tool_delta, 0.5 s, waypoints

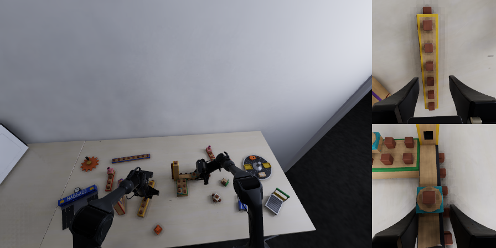R 91 953 459, -61 79 -3, -6 0 100, 43. L -198 905 316, 3 100 -1, 98 -3 -17, 48. Camera 971, 2 72 69, 100 -2 0

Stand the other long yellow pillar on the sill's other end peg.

R496503499498498500487 L501496507502500501501
